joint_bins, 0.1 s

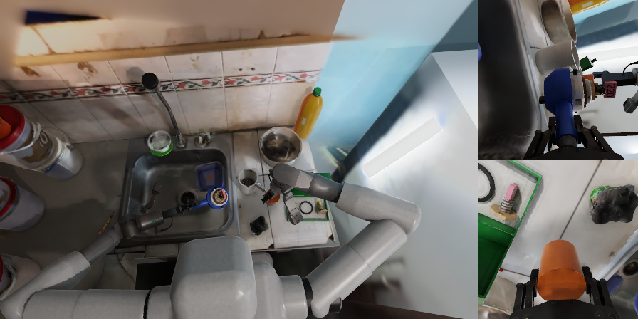R joints 109 57 -109 -118 -17 -55 64, 345 -186 275, 9 4 -100, -46 89 -1, 57. L joints -93 85 128 -117 -130 23 -26, 337 121 274, 33 -90 -26, -15 -33 93, 24. Camera 42 -45 1238, 45 -2 -89, -8 -100 -2

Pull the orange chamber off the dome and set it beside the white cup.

127 127 126 129 127 129 127 58 128 128 128 128 128 128 128 0
